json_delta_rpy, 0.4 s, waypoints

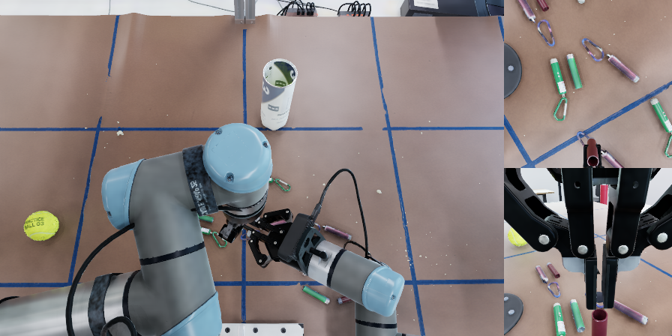R 323 -15 85, 47 78 -43, 86 -51 0, 12. L 324 -10 155, 0 0 -100, 86 -51 0, 8. Camera 186 -20 795, 35 -1 -94, -2 -100 1

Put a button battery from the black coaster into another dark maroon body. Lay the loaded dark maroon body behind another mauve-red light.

{"right": {"position": {"x": -0.1, "y": 0.0, "z": 0.0}, "rotation": {"roll": 0.0, "pitch": 0.0, "yaw": 0.1}, "grip": 0.00}, "left": {"position": {"x": 3.6, "y": 3.3, "z": -8.8}, "rotation": {"roll": 0.1, "pitch": 0.0, "yaw": 0.1}, "grip": 0.00}}
